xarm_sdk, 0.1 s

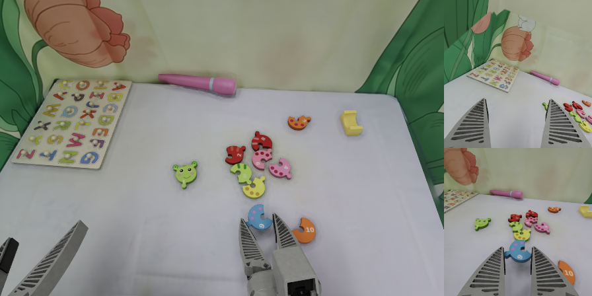R 413 -62 56, 82 18 -54, 21 -98 0, 53. L 350 273 156, 92 4 -39, 16 -94 29, 119. Camera 268 -11 562, 52 5 -85, 5 -100 -3
right.set_servo_cartesian([412.8, -62.3, 56.4, -179.7, -57.0, 11.7])
right.set_gripper_position(379)
left.set_servo_cartesian([349.6, 273.4, 156.0, 143.6, -60.7, 42.5])
left.set_gripper_position(844)

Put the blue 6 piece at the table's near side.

right.set_servo_cartesian([405.0, -8.1, 57.4, -180.6, -56.9, 14.5])
right.set_gripper_position(281)
